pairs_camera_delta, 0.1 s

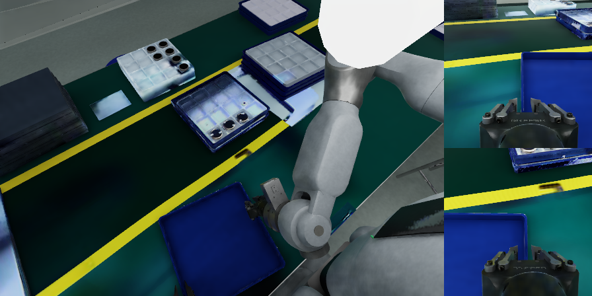R 89 167 730, -23 6 97, 89 -39 23, 25. L -109 369 612, -37 -34 87, 89 -39 23, 25. Camera 760, 0 -51 -86

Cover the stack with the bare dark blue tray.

R: position x=+3 y=+2 z=+4 rotation rx=+0.0 ry=+0.5 rz=+0.9 grip=+1 | L: position x=-4 y=+3 z=+7 rotation rx=-0.1 ry=+0.5 rz=+0.9 grip=+1
